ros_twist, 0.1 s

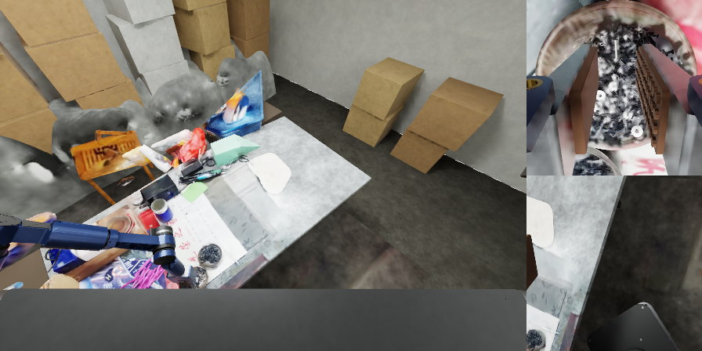R 249 -508 739, 57 -1 -82, -51 -79 -35, 75. L 234 300 66, 0 1 -100, -2 100 1, 19. Base. Camera 23 1 1049, 63 0 -78, 0 -100 0

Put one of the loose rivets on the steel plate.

right_twist: {linear: {x: 0.000, y: 0.000, z: 0.000}, angular: {x: 0.00, y: 0.00, z: 0.00}}
right_gripper: {position: 0.075}
left_twist: {linear: {x: 0.000, y: 0.001, z: -0.027}, angular: {x: 0.00, y: 0.00, z: 0.05}}
left_gripper: {position: 0.018}
cmd_vel: {linear: {x: 0.000, y: 0.000}, angular: {z: 0.00}}
